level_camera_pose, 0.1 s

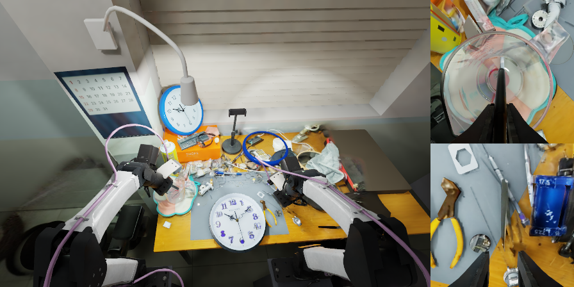R 286 740 324, 5 98 18, 86 -13 50, 22. L -190 680 360, 25 91 32, 75 2 -66, 9. Camera 822, 0 76 65, 100 0 0
R572685331505598518586487550022 L453670340525591532575502434009

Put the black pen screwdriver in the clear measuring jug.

R574690334506597525581481556022 L453671338527592529575499434005
